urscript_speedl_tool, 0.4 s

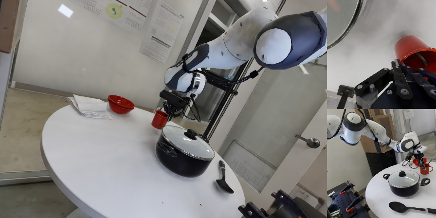R 146 268 886, 8 97 24, -90 -4 44, 5. Camera 369, 11 24 96, 92 -40 0

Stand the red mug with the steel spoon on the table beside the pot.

speedl(in_tool([-0.001, -0.001, -0.007, 0.00, 0.00, 0.00]), a=5)
rq_move(255)
